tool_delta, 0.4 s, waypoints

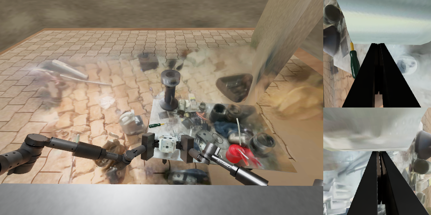R 112 844 433, -32 67 67, 4 -69 72, 0. L -36 840 442, 43 66 61, -6 70 -71, 0. Base. Camera 919, 0 74 67, 100 0 0

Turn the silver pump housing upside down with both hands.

R500497502498502499500 L499504503501501500500 B500500500
